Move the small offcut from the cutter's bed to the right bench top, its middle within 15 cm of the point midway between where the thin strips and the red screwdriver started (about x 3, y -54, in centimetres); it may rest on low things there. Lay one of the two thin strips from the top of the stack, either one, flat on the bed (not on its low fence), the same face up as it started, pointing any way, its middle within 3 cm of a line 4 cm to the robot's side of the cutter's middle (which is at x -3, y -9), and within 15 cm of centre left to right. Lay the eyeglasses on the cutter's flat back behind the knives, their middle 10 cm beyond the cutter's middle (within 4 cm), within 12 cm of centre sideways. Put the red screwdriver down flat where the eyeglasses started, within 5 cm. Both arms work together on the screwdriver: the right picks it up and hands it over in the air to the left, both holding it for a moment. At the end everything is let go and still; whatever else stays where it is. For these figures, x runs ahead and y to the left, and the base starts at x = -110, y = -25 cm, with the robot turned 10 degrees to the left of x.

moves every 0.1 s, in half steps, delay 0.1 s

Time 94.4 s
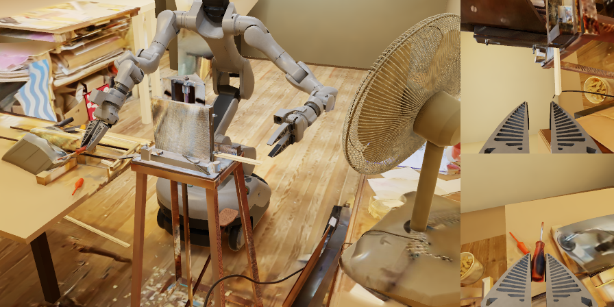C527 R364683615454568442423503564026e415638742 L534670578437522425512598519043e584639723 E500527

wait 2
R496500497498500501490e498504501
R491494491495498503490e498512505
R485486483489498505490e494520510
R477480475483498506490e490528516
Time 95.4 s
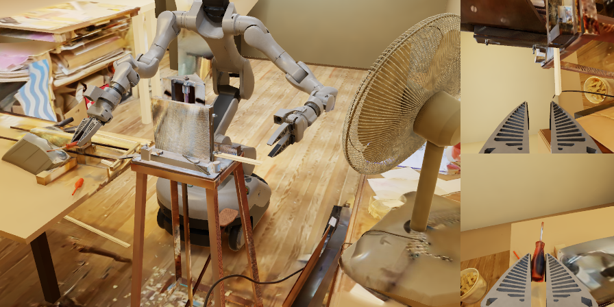C527 R358673608454549426418509557026e412648748 L534670578437522425512598519043e584639723 E500527

R498428477466480523490e486558549
R515420484468476526490e485558553
R538416495471470532490e486558560
R565412507471466536490e485558567
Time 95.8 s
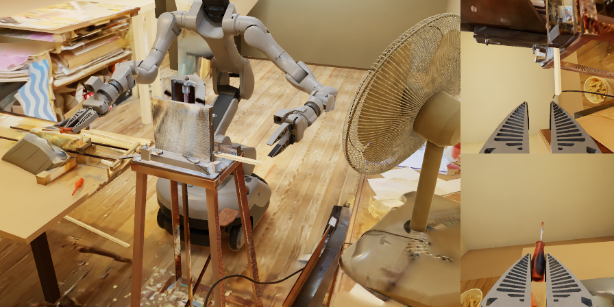C527 R360655604462521410408504540026e409659759 L534670578437522425512598519043e584639723 E500527

R594418520473462537490e485556571
R620426534478458542490e487552575
R645440549481456544490e490548578
R666460565484452545490e491544579
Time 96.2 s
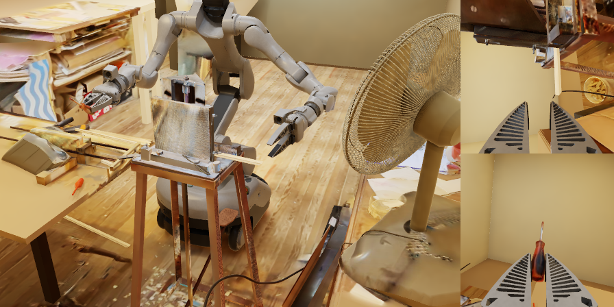C527 R382638611488497401403481513026e406669773 L534670578437522425512597519043e584639723 E500527

R679480579489452547490e492538581
R682502591494454547490e493532579
R685522601498454547490e494526576
R675538607500456547490e495522573
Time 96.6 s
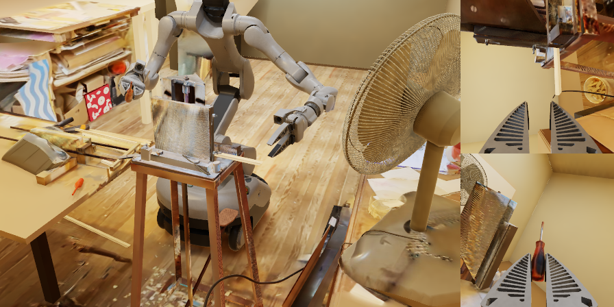C527 R418636629523493403415449483026e404676788 L534670578437522425512597519043e584639723 E500527

R661550610501460544490e496518571
R642558608504464540490e495512564
R620560600504468536490e495508555
R597554589504474531490e498506547
